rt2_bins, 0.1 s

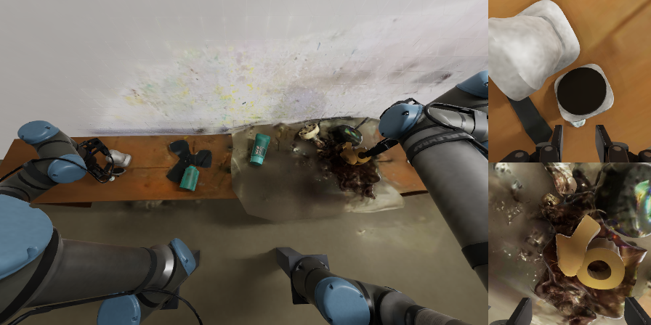R 469 -550 198, 0 2 -100, 49 -87 -1, 87. L 438 586 52, -13 11 -99, -66 -75 1, 35. Camera 226 -33 757, 34 -2 -94, -3 -100 1

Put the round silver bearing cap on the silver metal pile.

0 128 128 128 128 128 128 0 129 127 143 128 128 128 39
